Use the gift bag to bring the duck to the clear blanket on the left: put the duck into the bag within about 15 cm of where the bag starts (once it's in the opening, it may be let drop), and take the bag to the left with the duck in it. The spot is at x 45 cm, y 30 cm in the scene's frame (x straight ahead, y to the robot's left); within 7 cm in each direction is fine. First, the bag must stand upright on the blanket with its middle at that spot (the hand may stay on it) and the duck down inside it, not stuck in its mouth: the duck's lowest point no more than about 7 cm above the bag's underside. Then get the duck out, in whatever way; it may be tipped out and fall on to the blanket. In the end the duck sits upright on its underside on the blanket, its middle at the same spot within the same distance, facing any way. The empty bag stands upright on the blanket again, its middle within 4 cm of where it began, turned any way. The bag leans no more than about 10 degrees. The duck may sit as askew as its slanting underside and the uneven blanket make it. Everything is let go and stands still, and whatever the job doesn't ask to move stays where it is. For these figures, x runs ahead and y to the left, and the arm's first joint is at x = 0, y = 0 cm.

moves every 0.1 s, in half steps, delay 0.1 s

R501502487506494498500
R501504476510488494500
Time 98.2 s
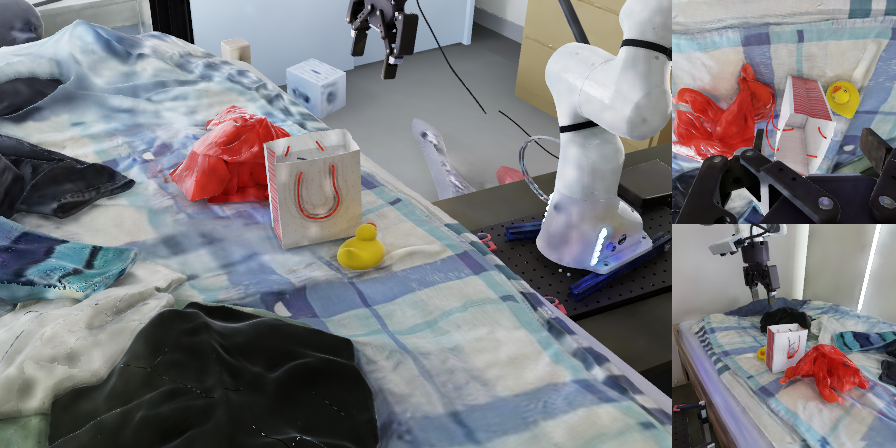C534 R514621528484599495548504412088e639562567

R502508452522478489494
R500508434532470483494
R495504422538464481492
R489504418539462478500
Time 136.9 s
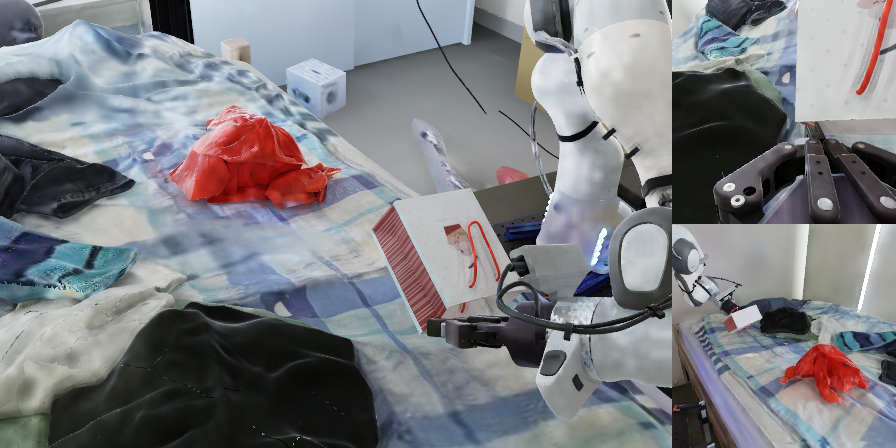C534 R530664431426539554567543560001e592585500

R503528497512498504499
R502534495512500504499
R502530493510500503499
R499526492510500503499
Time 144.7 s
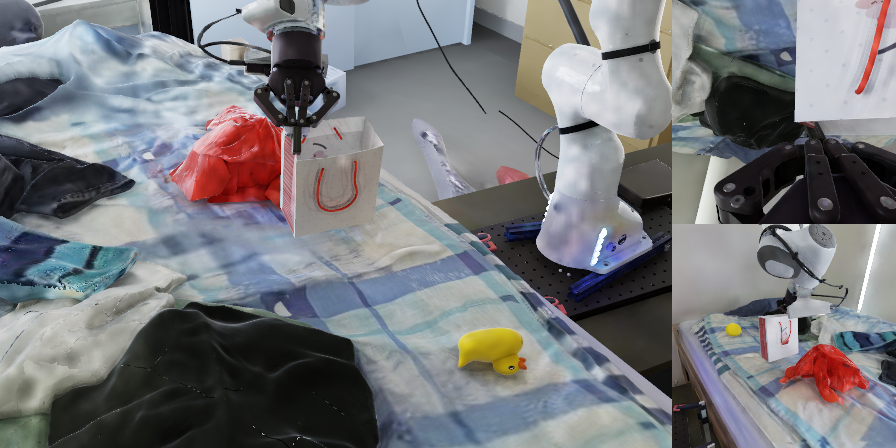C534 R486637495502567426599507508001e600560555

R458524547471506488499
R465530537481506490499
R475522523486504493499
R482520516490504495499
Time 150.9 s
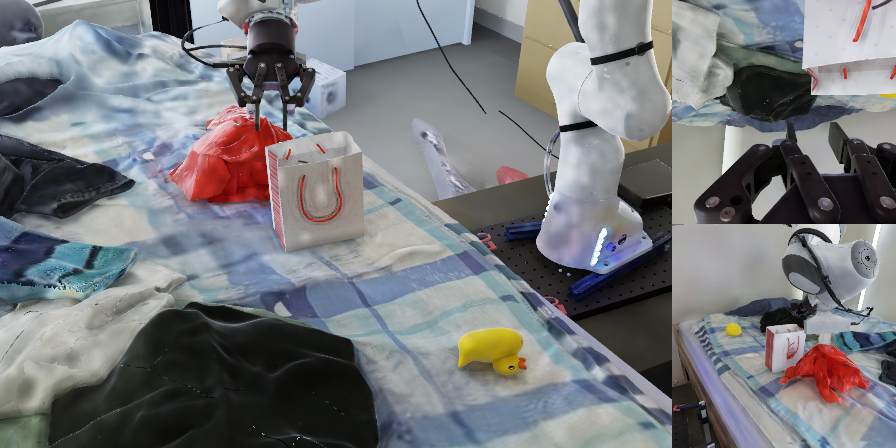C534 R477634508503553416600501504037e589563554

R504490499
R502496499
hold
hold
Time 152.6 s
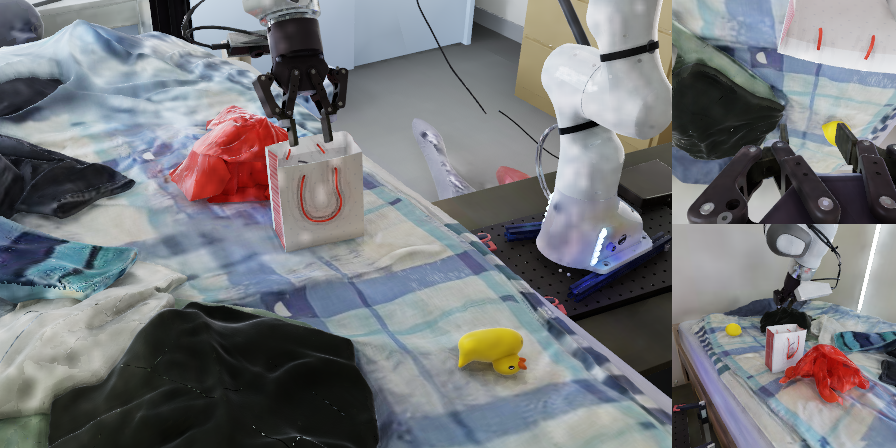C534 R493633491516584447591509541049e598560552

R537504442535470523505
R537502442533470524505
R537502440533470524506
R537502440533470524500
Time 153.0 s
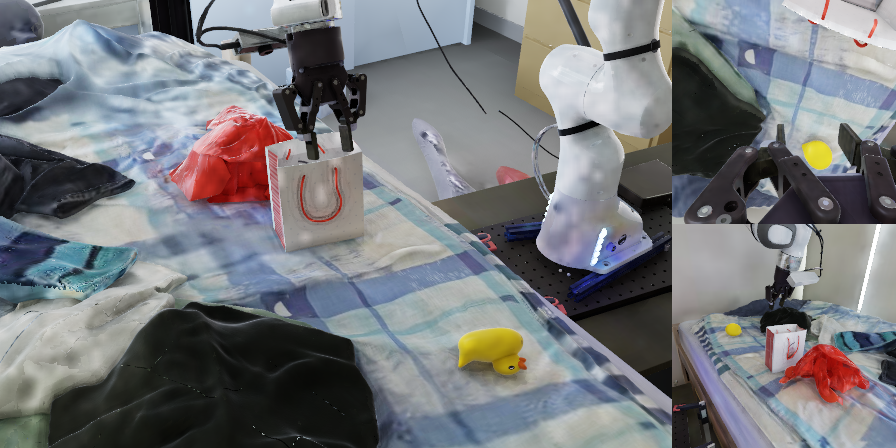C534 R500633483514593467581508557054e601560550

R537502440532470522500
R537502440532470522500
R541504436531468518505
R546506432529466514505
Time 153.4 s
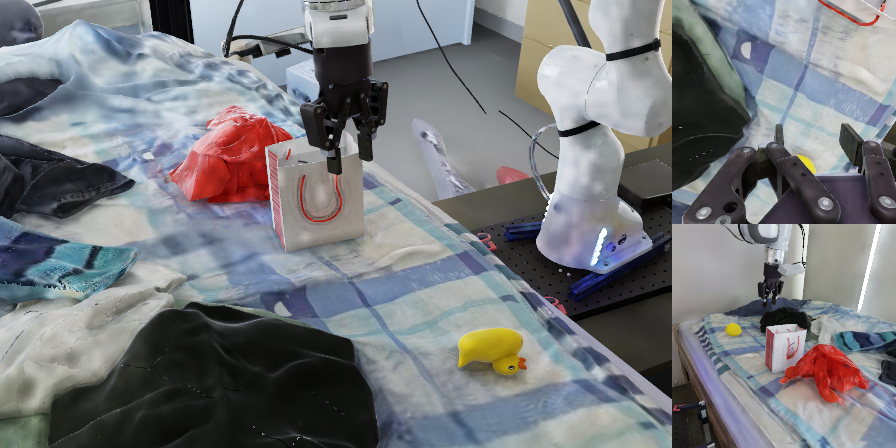C534 R507633475507599487570504571057e603559547

R550512426526466505500
R553516423523466497500
R541518430517470493500
R540522428513470490500
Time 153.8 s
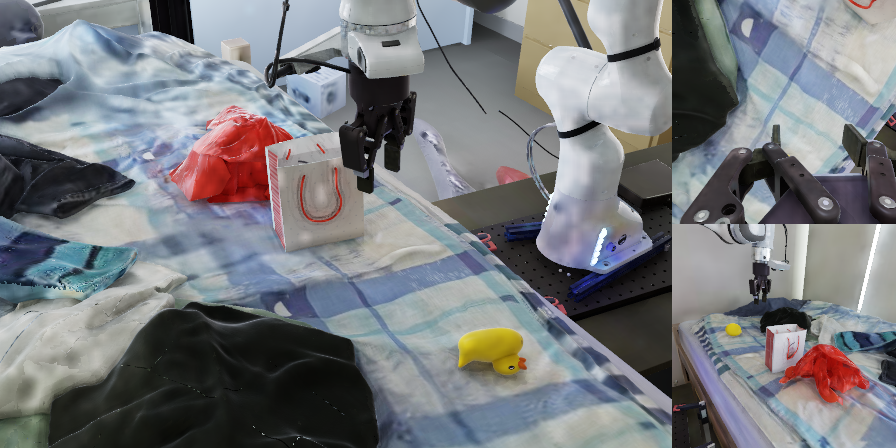C534 R516633465504600501557497582061e603560543

R542524426512470487500
R547524423511466485500
R549524418512464482500
R551522416512462482500
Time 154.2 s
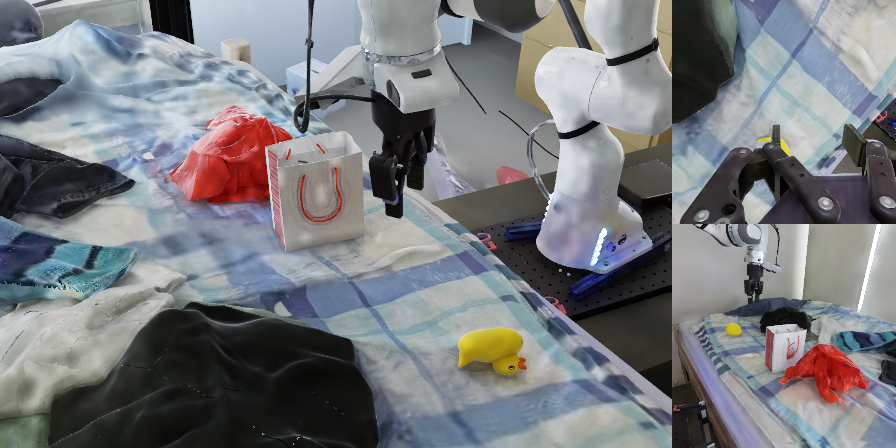C534 R525636454509599509545488588061e599562536

R550522414510462483500
R549524412510462481500
R549524412510462481500
R550524414510462481500
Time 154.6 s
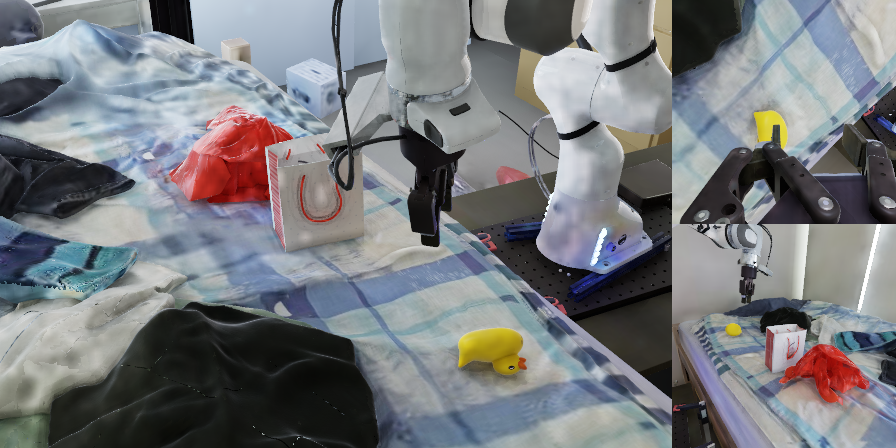C534 R534638443514598517530480593061e595566527

R548530414512462480500
R548538414513462480500
R539538424512468480500
R524556441512476480500
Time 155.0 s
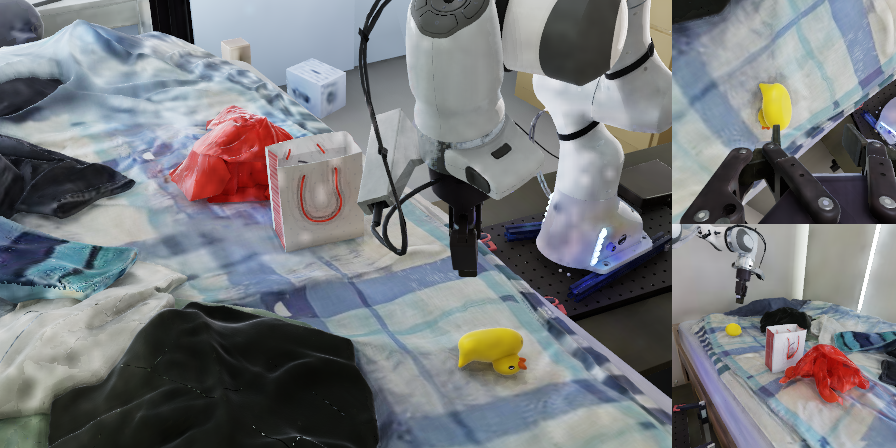C534 R542641435518595525516472595061e591571519

R511566457512482480500
R503568471510486483500
R501562476509488484500
R502548478506488487500
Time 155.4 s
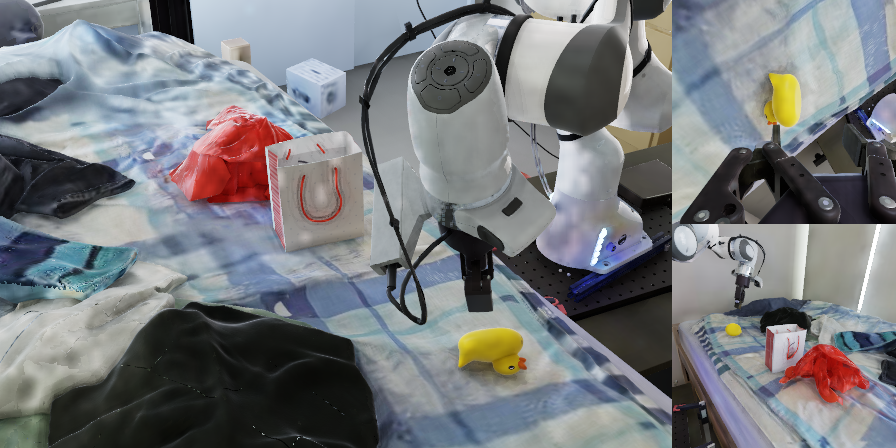C534 R544649430523592532509465593061e586579510

R503538481504490488500
R504530483503490490500
R503526486503490490500
R504526488501490491500
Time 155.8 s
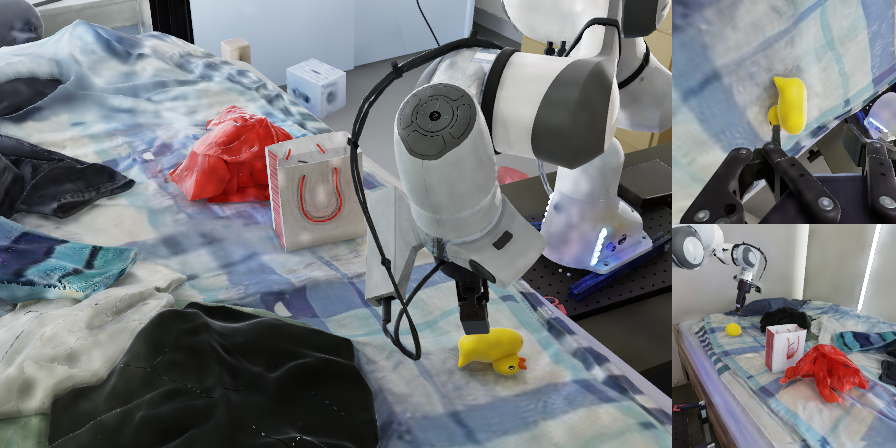C534 R544655429526590536507461592061e584583506

R504526488501490491500
R506528487501490491500
R506526489501492491500
R506522487501492491500
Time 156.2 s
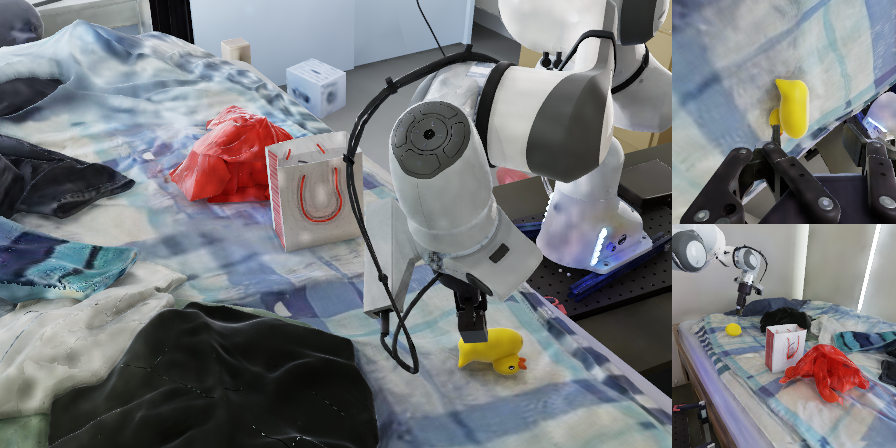C534 R544657429527589538506460591061e583585505

R505516490499492492500
R504512488498492494500
R506508489498492494500
R506508489498492494500
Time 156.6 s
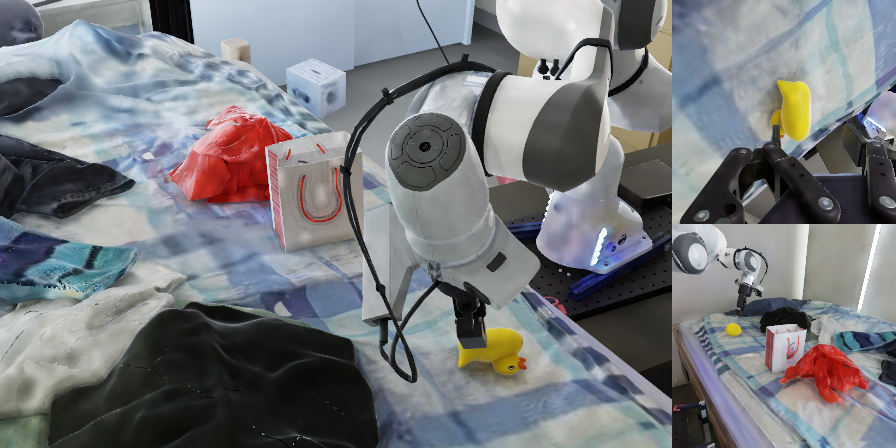C534 R544658429527588538506459591061e582586504

R506508489498492494500
R506508489498492494500
R507510491498492494500
R505510491498492494500
R505510491498492494500
R505510491498492494500
R507510491498492494500
R507510491498492494500
R505510491498492494500
R503508492498494494500
R503506492498494494500
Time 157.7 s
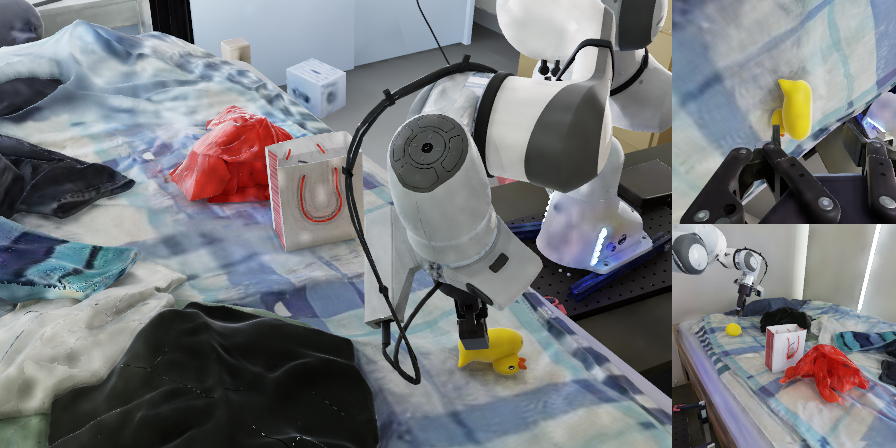C534 R544659429527588538505459591061e582586504

R503506492498494494500
R503506492499494496500
R507520497498494494500
R512532502498492494500
R519554510497492493500
R522568513495490493500
R523566515495492493500
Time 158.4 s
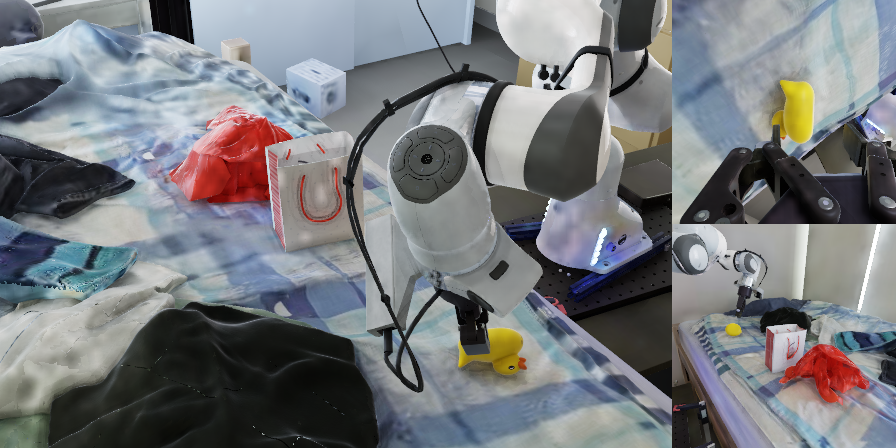C534 R545663429528588539502458591061e582587504

R523556519495492493500
R523544519493492494500
R520534518493494494500
R517524517491494495500
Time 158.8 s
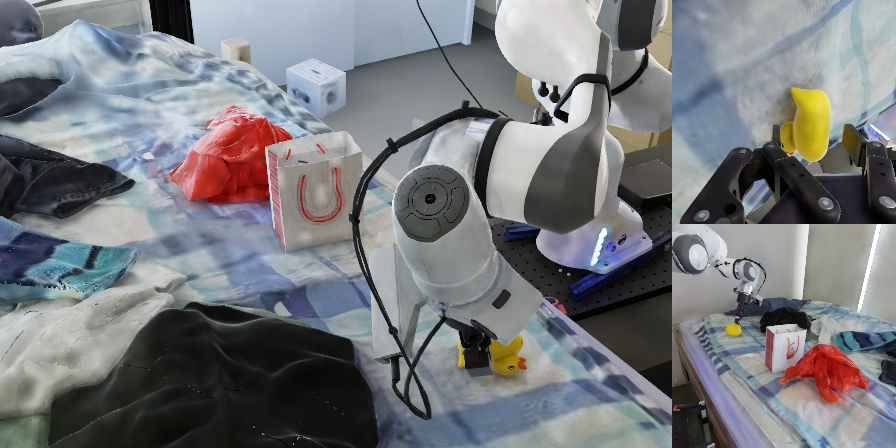C534 R547671431528587540500458591061e582586504

R517520515491496495500
R517518515491496495500
R517520515494496496500
R515516511494496496500
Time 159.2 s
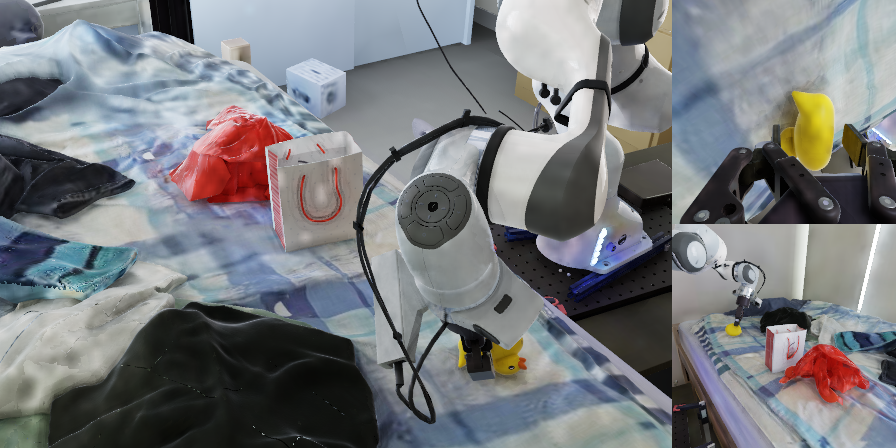C534 R548674432528587540499458591061e583585505

R514516509494498496500
R514516509492498497500
R512512508492498497500
R512508508494498496500
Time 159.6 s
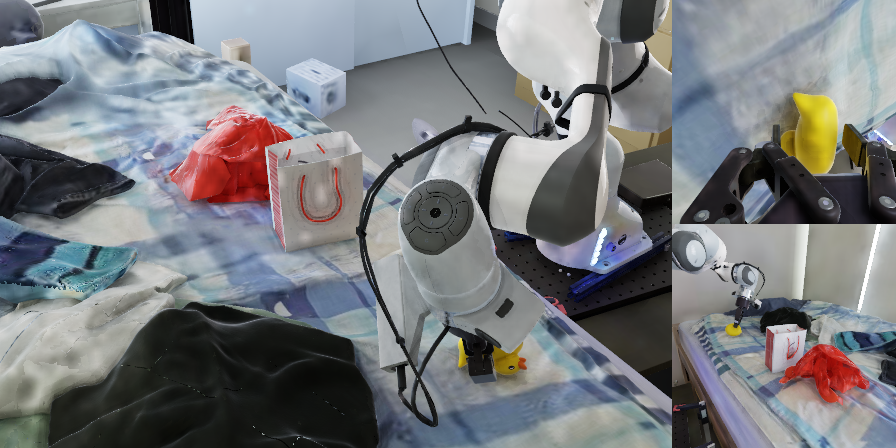C534 R549676433528587540499458591061e583584506

R511504506494498496500
R510502505494498496500
R510502505494498496460
R510504505494498496460
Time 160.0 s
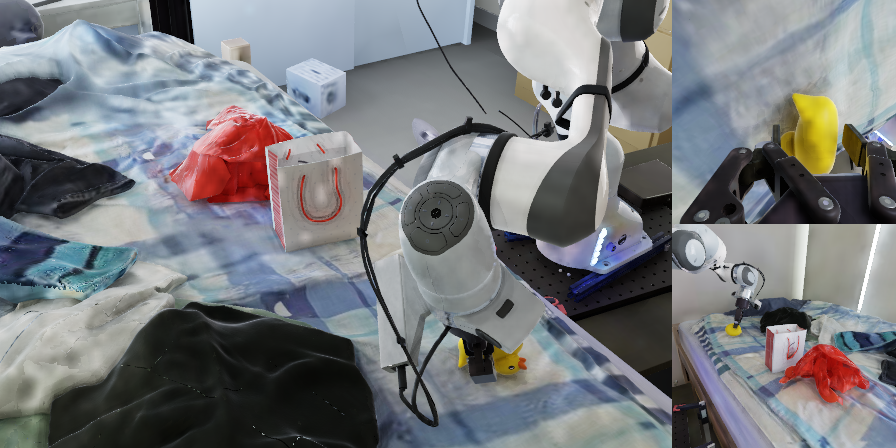C534 R549676433528587540499458591058e583584506

R510504505494498496460
R510504505494498496460
R510504505494498496463
R512506502494498496470
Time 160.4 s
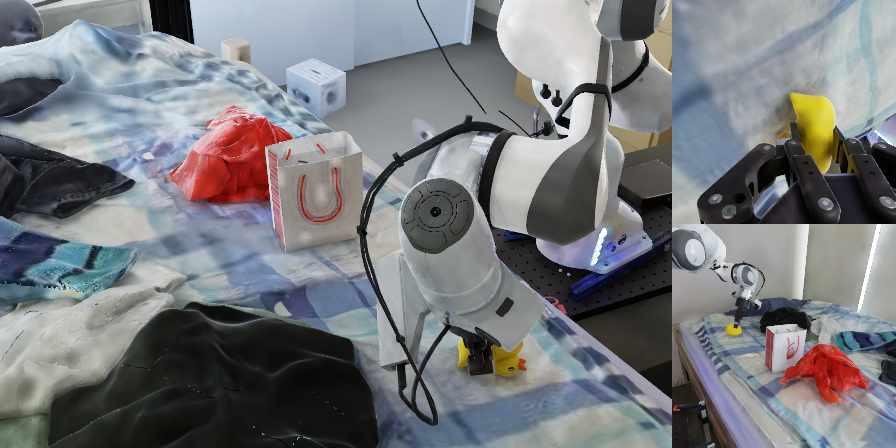C534 R549676433528587540499458591031e583584506

R512506502494498496470
R512504502496498495470
R512504502496498495490
R509504501
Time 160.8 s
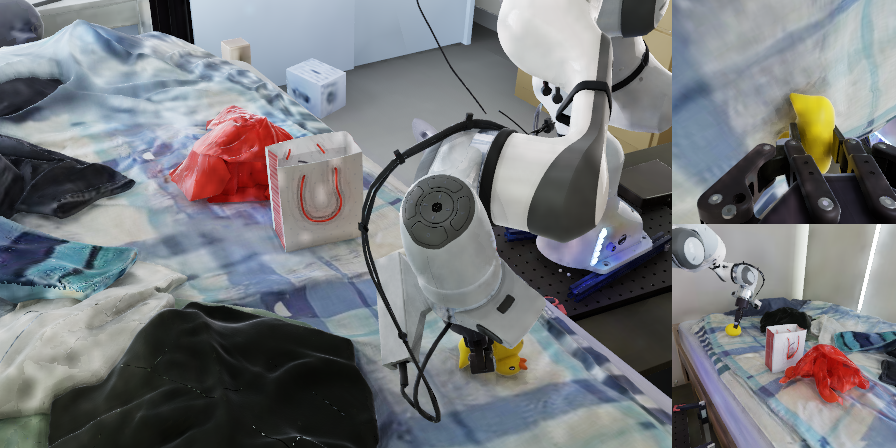C534 R549676434528588539498460591031e583583507

R509506501
R509504501
R509504501
R509504501
R509504501
R509504501
R509504501
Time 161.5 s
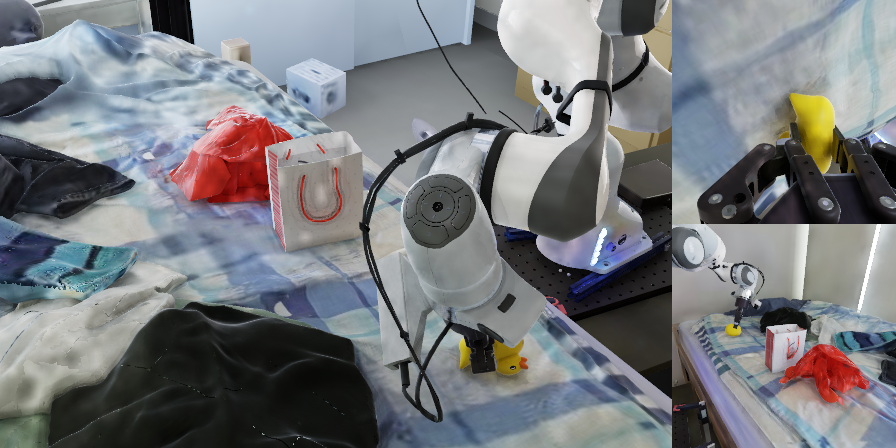C534 R549676434528588539497460592030e583583507

R508504499
R506504500
R506504498
R504504499
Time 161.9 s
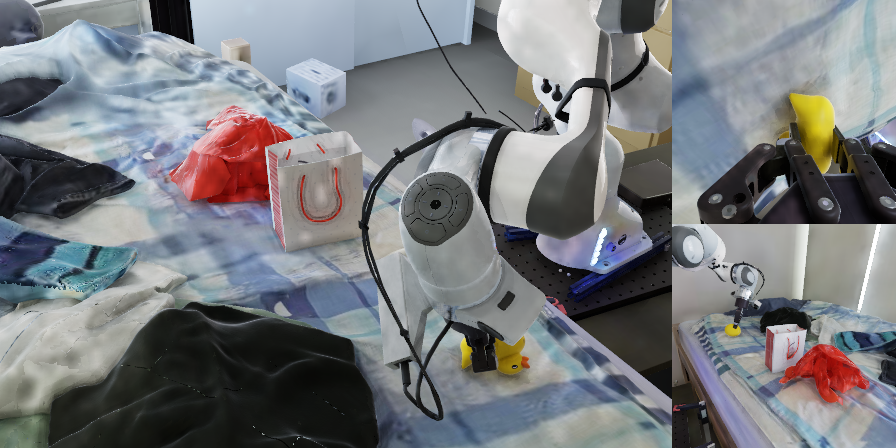C534 R550676434529588538497461592030e584582508

R504502499
R503502497
R503502497
R503502497
R503502497
R503502497
R503502497
R503502497
R503488497
R503472497
R502446499497502499490
R498422501496504500490
R489414511487512501490
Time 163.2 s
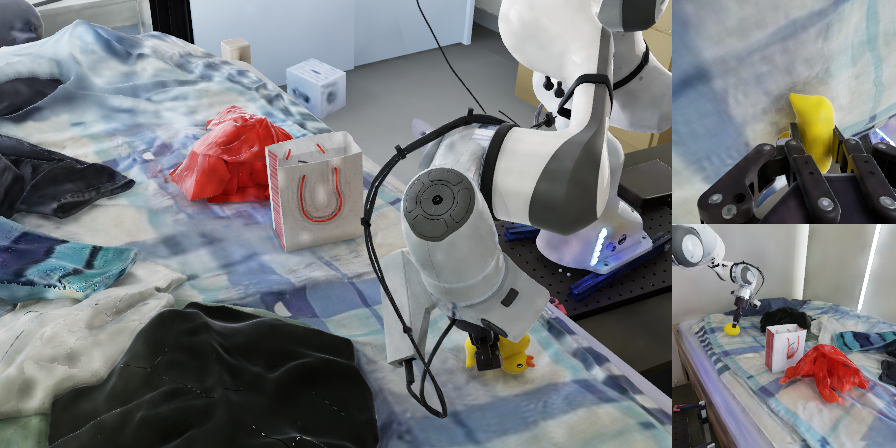C534 R551674433530588537497462593030e584581509

R481416518479518502490
R479428528468526502490
R476442533462530502490
R479454540458530504490
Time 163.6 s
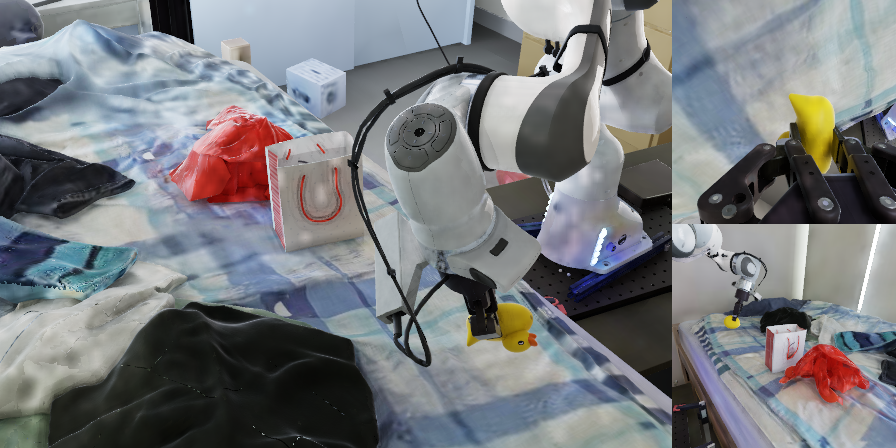C534 R550664433534591523505474596030e587575516

R485462543458530504490
R488472541455526507490
R491480538454522509490
R492490535451518513490
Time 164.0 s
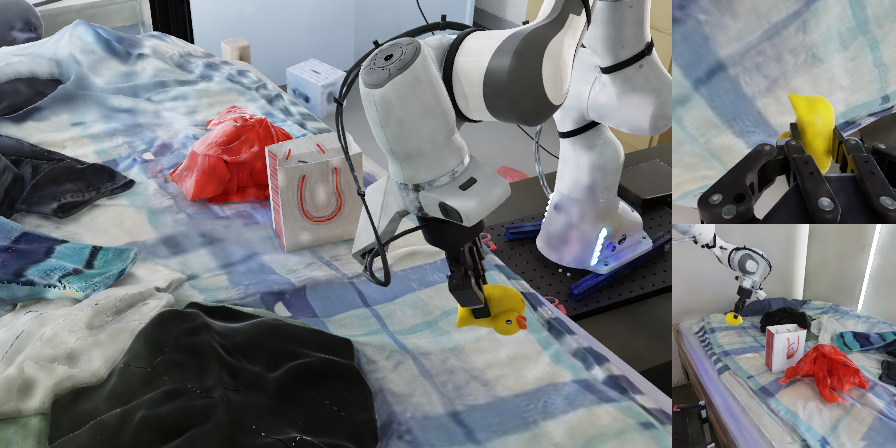C534 R546659435536593492522499598030e594565530

R494496533450514515490
R495498530451512517490
R494498528451512517490
R493496526449512518490
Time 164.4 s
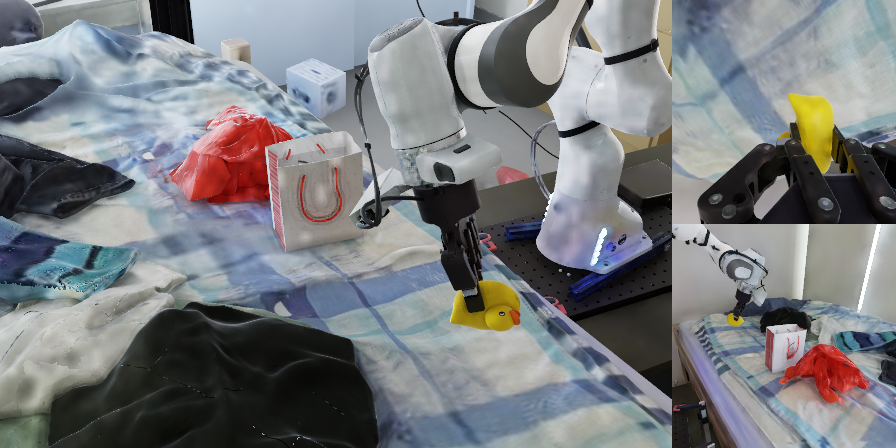C534 R546660437529589466530526592030e604560540

R493494526449512518490
R491494525449512518490
R492492523449510518490
R494488517459512516490
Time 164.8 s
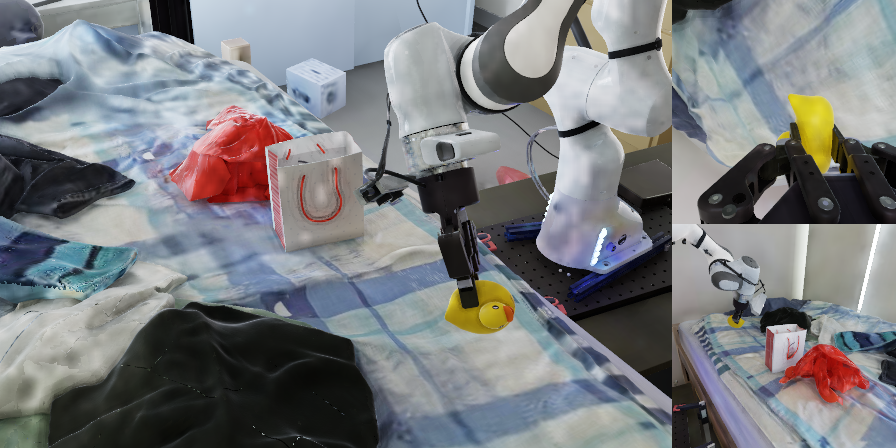C534 R544662439520580444534548581030e610558547

R497486510465504514490
R501482502461502515490e325556705
R503482492450502515490e252610753
R506494493441502515490e197674783
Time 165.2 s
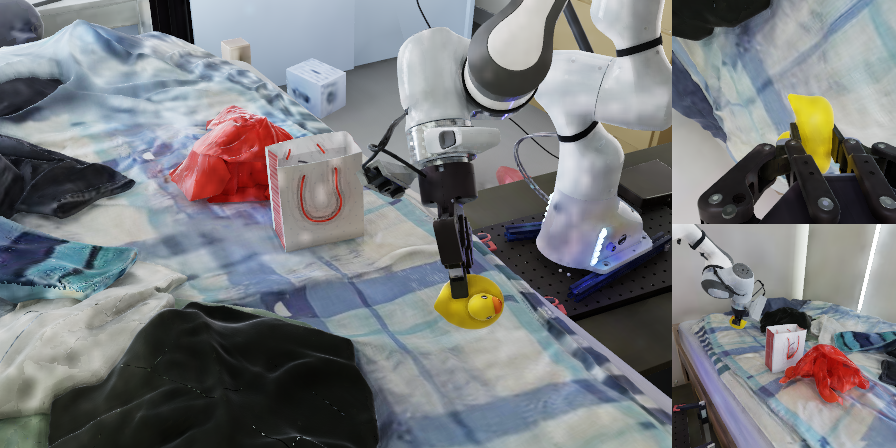C534 R541661443509573432534562571030e610558556

R519532495440500506490e169712773
R538576492441498498490e153750749
R560626483449494486490e163756698
R582640468459488478490e201738642
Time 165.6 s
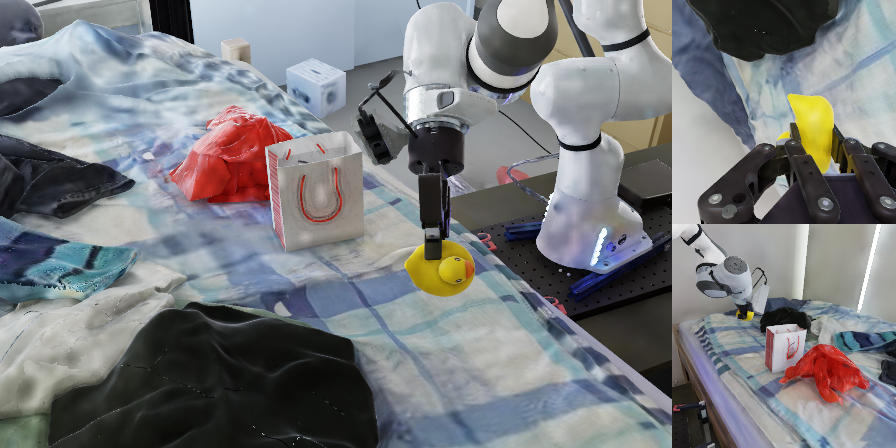C534 R531651447494563423526576560030e596565578

R596628454466486475490e258706589
R589606448473486476490e314676546
R557558454478492483490
R511522468484498491490
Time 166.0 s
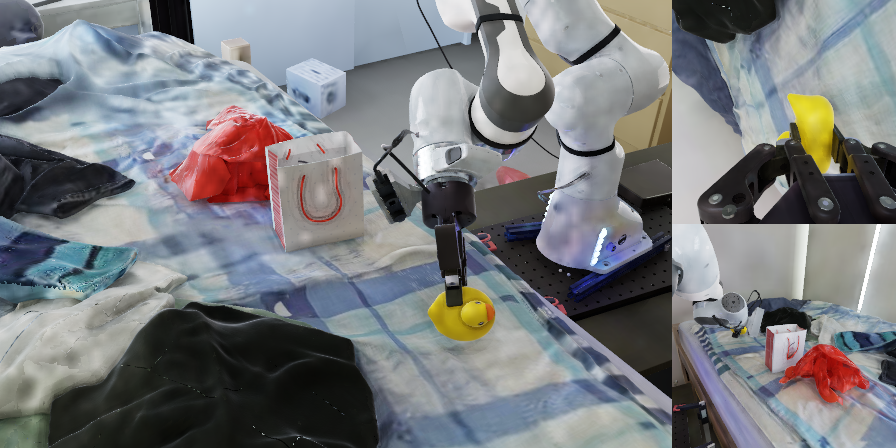C534 R543671446502555416529580553030e567586592

R483504479490502495490
R476502484493502498490
R475500486
R477500485
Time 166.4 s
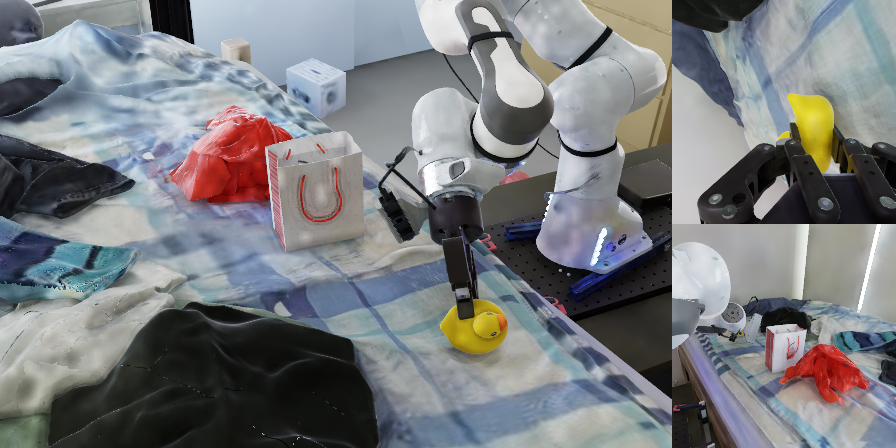C534 R545674444505551414533581549030e561595594

R479498485497500503523
R478498483498500505523
R479498485500498504523
R479498485500498504514
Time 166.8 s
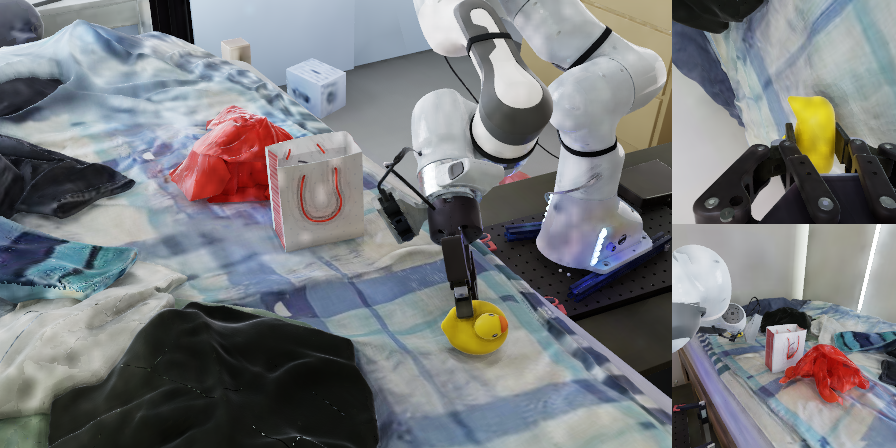C534 R545674444505550414533581549043e560596594

R477498485499498503505
R477498485
R477498485
R477498485
